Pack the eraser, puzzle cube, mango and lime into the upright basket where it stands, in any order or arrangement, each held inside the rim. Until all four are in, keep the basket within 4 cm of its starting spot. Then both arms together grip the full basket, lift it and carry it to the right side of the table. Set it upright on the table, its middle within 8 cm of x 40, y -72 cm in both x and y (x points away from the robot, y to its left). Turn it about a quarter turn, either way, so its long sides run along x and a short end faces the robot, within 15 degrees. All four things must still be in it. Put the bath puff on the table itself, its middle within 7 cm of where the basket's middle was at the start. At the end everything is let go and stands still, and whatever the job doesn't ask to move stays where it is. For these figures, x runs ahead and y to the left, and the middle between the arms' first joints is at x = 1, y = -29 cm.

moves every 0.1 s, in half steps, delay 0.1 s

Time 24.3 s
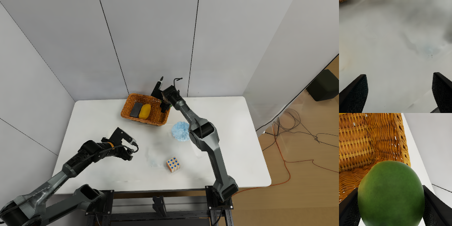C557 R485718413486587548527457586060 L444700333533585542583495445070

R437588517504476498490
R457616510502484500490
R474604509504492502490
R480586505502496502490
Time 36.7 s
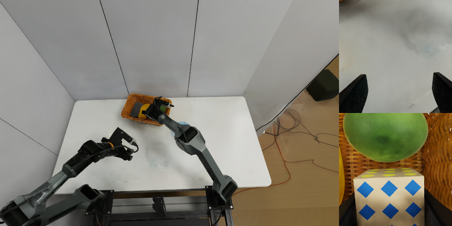C557 R474741400505589545598505480055 L444700333533585542583495445070

hold
R500502500500500500514 L500500500500500500473
R500502500500500500514 L500500500500500500473
R500502500500500500512 L500500500500500500485
hold
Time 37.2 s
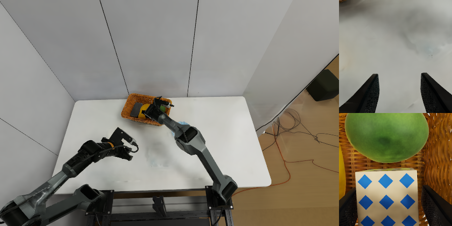C557 R474741400504589546598505481067 L444700333533585542583495445044

R502504498
R502506498
R502504498
R502480494 L507508518495512512500
R505454488 L514518537489526524500
R517422489498500504500 L527528567486546543500
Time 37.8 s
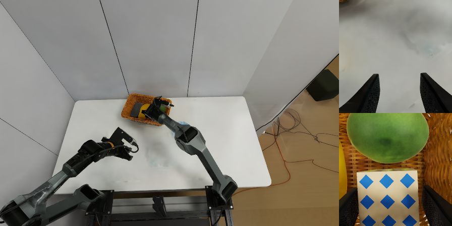C557 R473738400503588547598507481067 L445700334531587539580498440044

R527402489496500506500 L536540588481558559500
R552416504491498512500 L539548606487566573500
R573438521489498518500 L539550614494570580500
R596472542489496524500 L541554620506568584500
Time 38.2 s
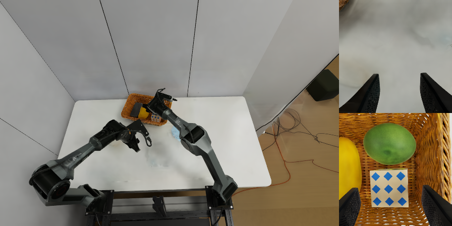C557 R480723401498589545597513481067 L453709350508597523553515416044

R606492555489496530500 L540554626514566587500
R586502550493494528500 L540552628526562583500
R564504539495494524500 L542548630536558578500
R531502521497494516500 L533536610537544562500
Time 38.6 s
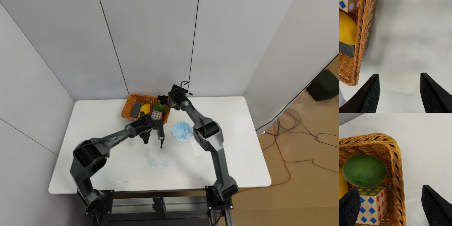C557 R497722410485590541594525479067 L462719370476590536506539408044

R504500506500494510500 L528526591534534546500
R492498498500496504500 L517510559523518525500
R490500498 L512500535514508511500
R492498498 L507494516508502500500
